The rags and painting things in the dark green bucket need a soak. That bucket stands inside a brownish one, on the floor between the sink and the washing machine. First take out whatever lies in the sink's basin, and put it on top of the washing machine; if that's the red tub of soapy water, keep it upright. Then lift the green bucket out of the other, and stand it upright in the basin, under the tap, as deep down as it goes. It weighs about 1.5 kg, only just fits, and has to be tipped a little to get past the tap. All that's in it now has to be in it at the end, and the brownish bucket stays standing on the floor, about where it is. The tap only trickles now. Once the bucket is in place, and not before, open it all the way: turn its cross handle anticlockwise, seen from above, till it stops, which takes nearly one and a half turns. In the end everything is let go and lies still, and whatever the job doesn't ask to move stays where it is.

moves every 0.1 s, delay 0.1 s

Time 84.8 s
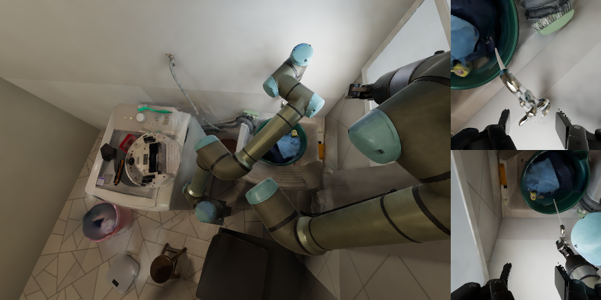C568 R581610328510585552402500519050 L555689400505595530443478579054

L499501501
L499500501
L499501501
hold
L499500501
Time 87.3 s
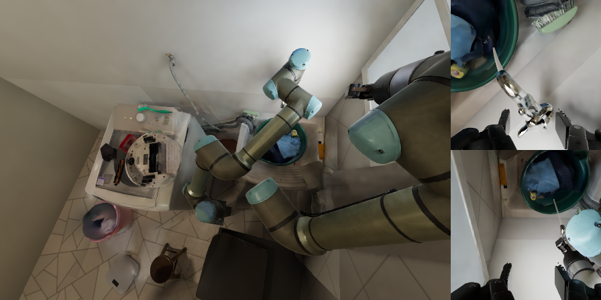C568 R581610328510585552402500519050 L555695402505595530443478579054

L499500500
L499501500
L500501501
L500500501500500499493
L500500501500500499493
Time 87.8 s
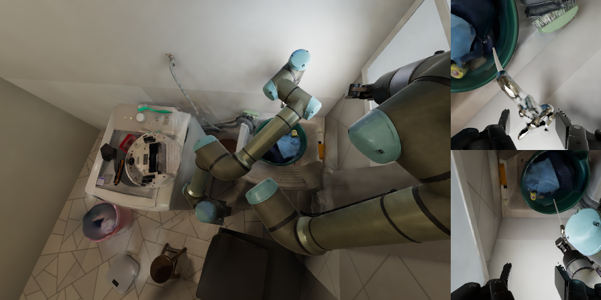C568 R581610328510585552402500519050 L555696403506595530443478579054

L499502501500500500494
L499501501
L499501501
L499502501
L499502501
L499502501
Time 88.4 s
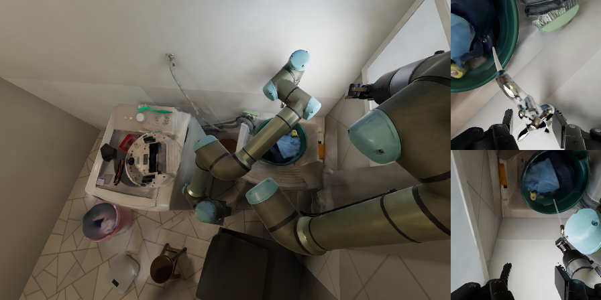C568 R581610328510585552402500519050 L555697403505595530443478579047

hold
hold
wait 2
L500499500499486495500
L500499500499472490500
L500499500498456486500
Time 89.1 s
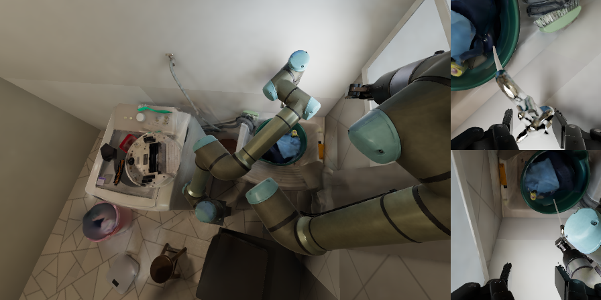C568 R581610328510585552402500519050 L555697403506595530431482570048

L499500499497451485500
L500501499496445483500
L501501500496444481500
L501500500497443481500
L501499500497444482500
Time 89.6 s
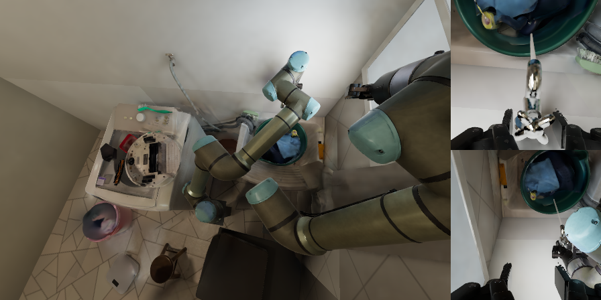C568 R581610328510585552402500519050 L555697403506595530400508495048

L500499500497448484500
L500499500497452485500
L500500500499473491508
L500500500500492497508
L500500500502524508518
